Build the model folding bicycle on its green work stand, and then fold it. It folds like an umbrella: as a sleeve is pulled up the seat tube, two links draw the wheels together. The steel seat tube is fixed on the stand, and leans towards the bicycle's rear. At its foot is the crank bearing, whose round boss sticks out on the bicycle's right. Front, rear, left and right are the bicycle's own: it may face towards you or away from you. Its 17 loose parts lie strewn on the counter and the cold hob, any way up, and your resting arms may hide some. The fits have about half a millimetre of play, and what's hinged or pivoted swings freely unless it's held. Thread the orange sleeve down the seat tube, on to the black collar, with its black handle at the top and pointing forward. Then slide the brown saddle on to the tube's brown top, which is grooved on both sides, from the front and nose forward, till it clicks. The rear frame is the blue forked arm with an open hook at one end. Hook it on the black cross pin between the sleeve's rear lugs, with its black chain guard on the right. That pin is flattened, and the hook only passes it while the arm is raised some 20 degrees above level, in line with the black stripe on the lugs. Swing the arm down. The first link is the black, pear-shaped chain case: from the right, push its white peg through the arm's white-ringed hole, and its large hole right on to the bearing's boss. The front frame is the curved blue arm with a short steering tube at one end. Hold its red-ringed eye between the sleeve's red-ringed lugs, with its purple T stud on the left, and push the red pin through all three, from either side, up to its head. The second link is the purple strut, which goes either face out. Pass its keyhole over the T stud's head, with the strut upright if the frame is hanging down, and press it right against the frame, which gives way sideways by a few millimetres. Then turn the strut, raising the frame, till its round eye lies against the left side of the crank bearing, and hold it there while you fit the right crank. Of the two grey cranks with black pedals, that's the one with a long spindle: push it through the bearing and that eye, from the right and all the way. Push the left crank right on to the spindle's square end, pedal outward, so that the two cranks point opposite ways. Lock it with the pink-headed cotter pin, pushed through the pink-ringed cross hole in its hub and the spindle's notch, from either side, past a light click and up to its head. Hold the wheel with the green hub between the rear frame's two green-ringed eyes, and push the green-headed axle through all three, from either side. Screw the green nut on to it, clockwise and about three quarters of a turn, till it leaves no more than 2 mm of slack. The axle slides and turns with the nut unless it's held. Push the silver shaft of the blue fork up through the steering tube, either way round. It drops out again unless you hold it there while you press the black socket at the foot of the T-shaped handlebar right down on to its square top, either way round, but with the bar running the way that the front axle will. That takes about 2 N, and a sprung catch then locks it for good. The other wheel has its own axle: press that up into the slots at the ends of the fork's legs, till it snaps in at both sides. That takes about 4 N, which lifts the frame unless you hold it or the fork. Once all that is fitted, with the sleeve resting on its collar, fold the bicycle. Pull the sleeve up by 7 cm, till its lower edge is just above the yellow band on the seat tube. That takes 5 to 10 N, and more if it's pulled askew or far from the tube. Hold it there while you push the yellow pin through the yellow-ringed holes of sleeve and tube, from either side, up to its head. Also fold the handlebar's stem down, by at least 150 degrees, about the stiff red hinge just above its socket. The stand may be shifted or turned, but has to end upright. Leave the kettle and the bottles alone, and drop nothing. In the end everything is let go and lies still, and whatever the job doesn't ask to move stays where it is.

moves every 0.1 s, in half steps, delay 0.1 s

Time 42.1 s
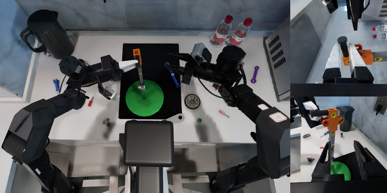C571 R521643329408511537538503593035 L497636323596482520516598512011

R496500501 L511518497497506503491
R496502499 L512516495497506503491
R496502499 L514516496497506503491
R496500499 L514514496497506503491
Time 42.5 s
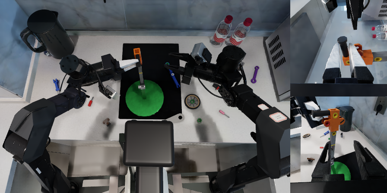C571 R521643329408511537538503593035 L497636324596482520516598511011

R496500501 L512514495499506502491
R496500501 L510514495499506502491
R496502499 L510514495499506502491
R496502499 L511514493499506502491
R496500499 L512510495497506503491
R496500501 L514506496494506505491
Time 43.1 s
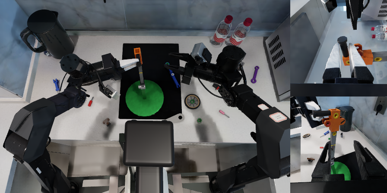C571 R521643329408511537538503593035 L497636324597483520515598511011

R496500501 L513502498494504506491
R496502499 L511498497494504506491
R496502499 L510508495496504505491
R496502499 L509514492
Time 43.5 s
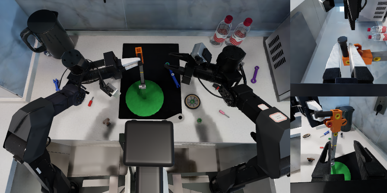C571 R521643329408511537538503593035 L498636325597488520511599506010

R496500501 L509518492
R496500501 L509524492
R496500499 L509528492
R496502499 L509526490
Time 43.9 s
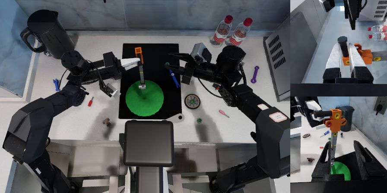C571 R521643329408511537538503593035 L498636325597487520512599508010

R496500499 L509532490497504503491
R496500499 L511538491495504503491
R496500499 L500500500500500500491
R496500499 L500500500500500500491
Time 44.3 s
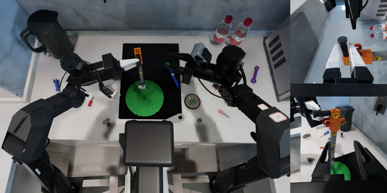C571 R521643329408511537538503593035 L497636324597485521513599510010

R496500499 L503504499
R496500499 L504508499
L504508499
L504508499
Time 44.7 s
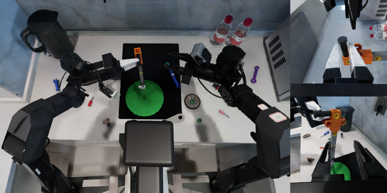C571 R521643329408511537537503593035 L497636324597485521513599509010

L503508499
L503506499
L503504499
L503504499
L504500499
L504496499
L504496499
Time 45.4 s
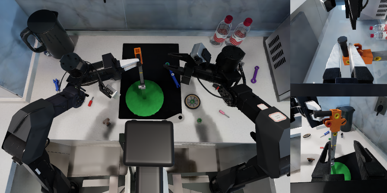C571 R521643329408511537537503593035 L498636324597485521513599509010

L503496499
L503496499
L503496499
hold
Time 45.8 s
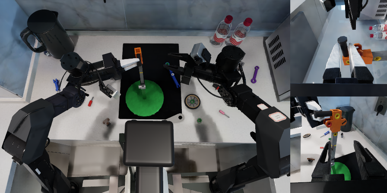C571 R521643329408511537537503593035 L498636324597486521513599509010

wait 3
L504498501497502503491
L508498502491502508491
L504500501492502506491
L498500499
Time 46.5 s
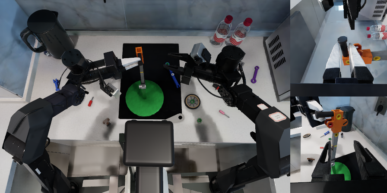C571 R521643329408511537537503593035 L499636325597489521510599506010

L499500497
L503500499
L503502497
L504502493
L500502494
L498504493
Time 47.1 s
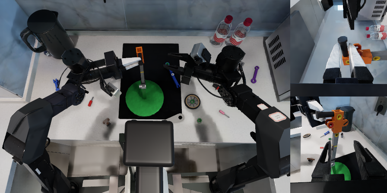C571 R521643329408511537537503593035 L499636325597490521509599505010

L497504495
L499506497
L501512496
L504516495
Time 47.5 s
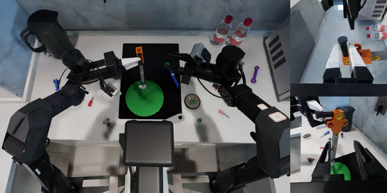C571 R521643329408511537537503593035 L499636325597489522510599506010

L504518493
L502522492
L502528492
L500500500500500500491
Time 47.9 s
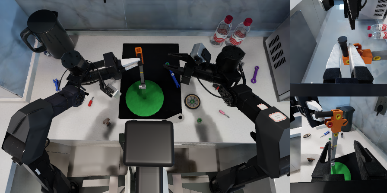C571 R521643329408511537537503593035 L498636325597487522511599508010

L500500500
hold
hold
hold
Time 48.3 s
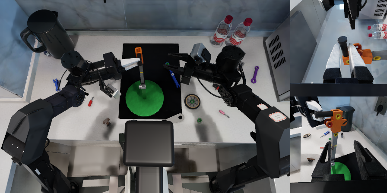C571 R521643329408511537537503593035 L498636325597488522511599508010

L500496500503500499491
L500488500
L498488499
L498492499
L498494499
L498494499
L501494498
L501494498
L498494499
L498494499
L498494499
L499494497
L500494500
L500494500
L502494501497500501491
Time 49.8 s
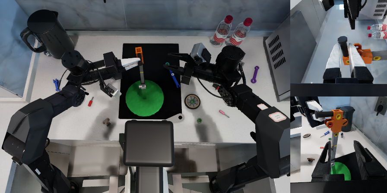C571 R521643329408511537537503593035 L498636325597488522511599507010

L504492501494500505491
L501494504
L499496504
L500494500
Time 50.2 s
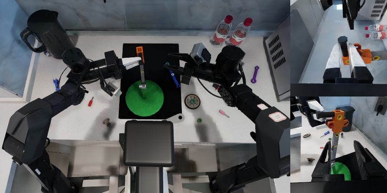C571 R521643329408511537537503593035 L499636325597491522508600504010

L502496494
L500496494
L494496494
L494496498
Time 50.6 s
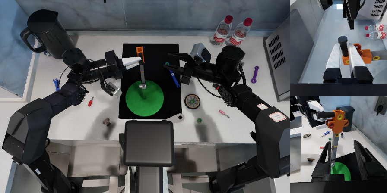C571 R520643329408511537537503593035 L499636325597491522508600505010

L495498503
L500500500
L503502499
L503508499
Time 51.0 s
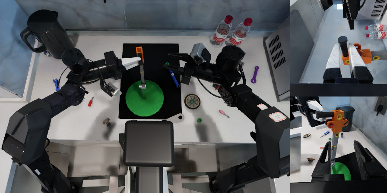C571 R520643329408511537537503593035 L499636325597490522509600505010

L501512498
L499514497
L501518496
L502522494
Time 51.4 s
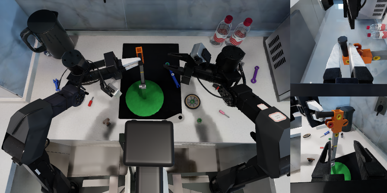C571 R520643329408511537537503593035 L499636325597489523510599507010

L502522494
L504528495494502505492
L500500500500500500491
hold
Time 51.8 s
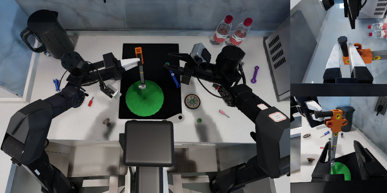C571 R520643329408511537537503593035 L498636325596488523511599508010

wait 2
L500494500
L502484501503500499491
L499476502
L499472502
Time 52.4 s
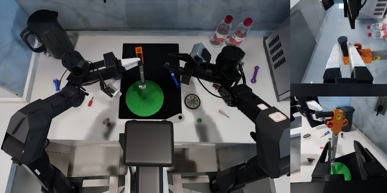C571 R520643329408511537537503593035 L498636325597489523510599507010

L497470501
L496468501
L494468498508498496491
L494470498508498496491
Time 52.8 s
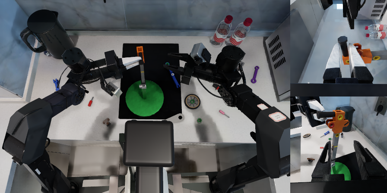C571 R520643329408511537537503593035 L499636326597491523509600504010

L494470498508498496491
L492470498508498494491
L493470496508498494491
L493470496508498496491
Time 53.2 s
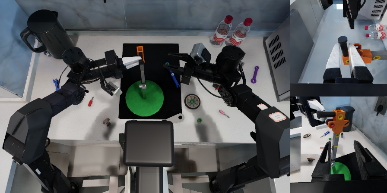C571 R520643329408511537537503593035 L499636326597491522508600504010

L492470498508498496491
L492470498508498496491
L493470496508498494491
L493470496508498494492
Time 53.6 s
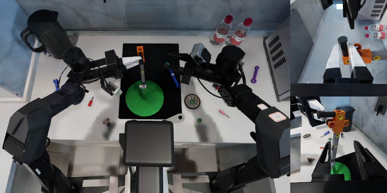C571 R520643329408511537537503593035 L499636326597491522508600504010

L493470496510498495491
L492470498509498497492
L492470498508498496492
L493470496508498494492
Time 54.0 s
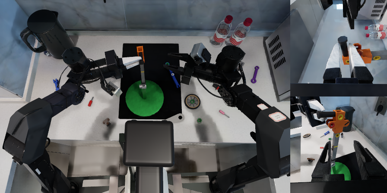C571 R520643329408511537537503593035 L499636326597491522508600504010

L493470496508498494492
L493470496508498494492
L492470498508498496492
L492470498508498496492
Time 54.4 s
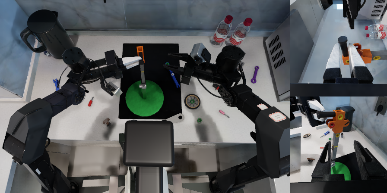C571 R520643329408511537537503593035 L499636326597491522508600504010

L496476499505498497492
L498482499502500501492
L496482499
L498486499500500500492
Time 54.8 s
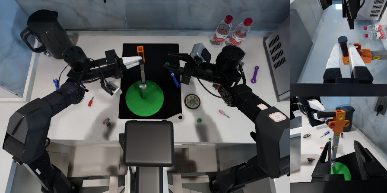C571 R520643329408511537537503593035 L499636326597492522507600503010

L500492500497500501492
L500492500
L500492500
L498492499
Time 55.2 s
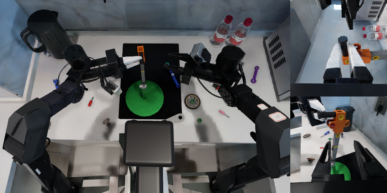C571 R520643329408511537537503593035 L500636326597494522506600501009

L499496497
L499502497
L499506497
L499506497
L500500500
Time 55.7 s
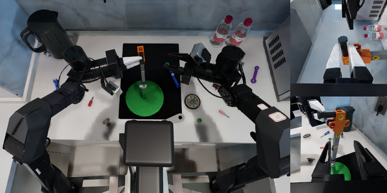C571 R520643329408511537537503593035 L500636326597493522507600503009

hold
hold
hold
hold
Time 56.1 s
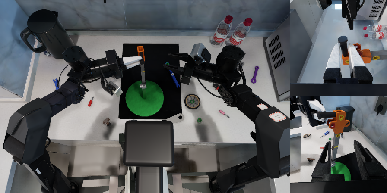C571 R520643329408511537537503593035 L500636326597493522507600503009

L500496500
L502490501503500499492
L500490500
L500492500
L500492500
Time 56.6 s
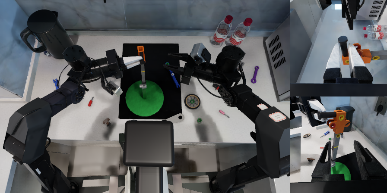C571 R520643329408511537537503593035 L500636326597493522507600502009

L500492500
L500492500
L500494500
L500494500
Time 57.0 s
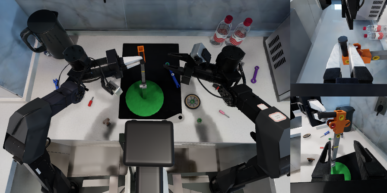C571 R520643329408511537537503593035 L500636326597493522506600502009

L500494500
L501494498
L500494500
L500494500
L500494500
L500494500
L500494500
L501494498
L500494500
L500494500
L500494500
L500494500
L500496500
L498496499
L498496499
L500496500
L500496500
L501496498
L498496499
L500496500
L501496498
L498496499
L500496500497502501492
L502496501492504506492
L500498500492502504492
L497502497
L501504498
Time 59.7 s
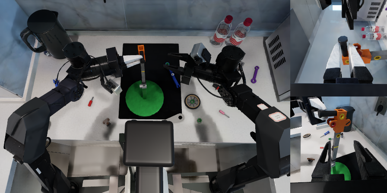C571 R520643329408511537537503593035 L500635326598496521505600500009

L504504501
L503506499
L504508495
L502510494
L497508495
L499508497
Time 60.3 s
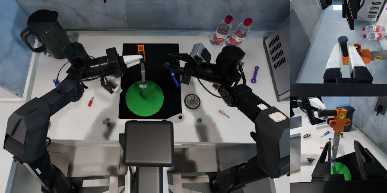C571 R520643329408511537537503593035 L500635326598495521505600501009

L500508500
L501512498
L501520496
L503524497
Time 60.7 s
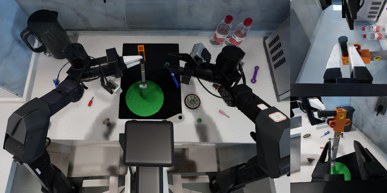C571 R520643329408511537537503593035 L500636326598495521505600501009

L503522497495502503492
L503526497495502503492
L502530494495502503492
L500500500500500500492
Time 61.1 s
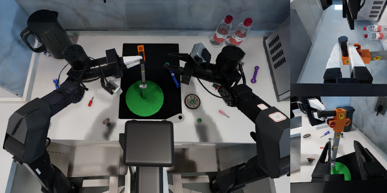C571 R520643329408510537537503593035 L500636326597493522507600502009

L500500500
L500506500
L500510500
L501510498
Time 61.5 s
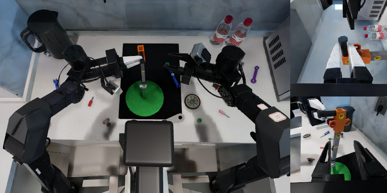C571 R520643329408510537537503593035 L500636326597493522507600502009

L501508503492502504492
L503506505486502506492
L502506507488502505492
L500510506493502502492
L502512501
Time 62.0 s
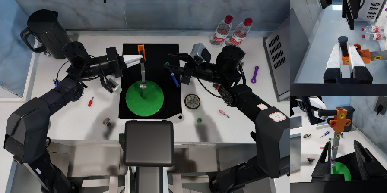C571 R520643329408510537537503593035 L500635327598496521505600498009

L503510497
L499512496
L497510495
L498512499
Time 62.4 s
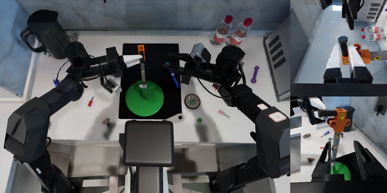C571 R520643329408510537537503593035 L500636326598496521505600498009

L497508503
L501510503
L504514499
L503518499
L499520497
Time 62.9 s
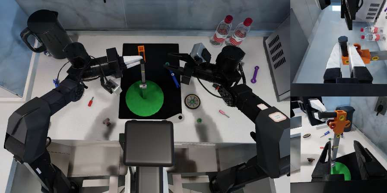C571 R520643329408510537537503593035 L500636326598496521505600498009

L501526496
L501530496494500505492
L501532496492500504492
L501534496492500504492
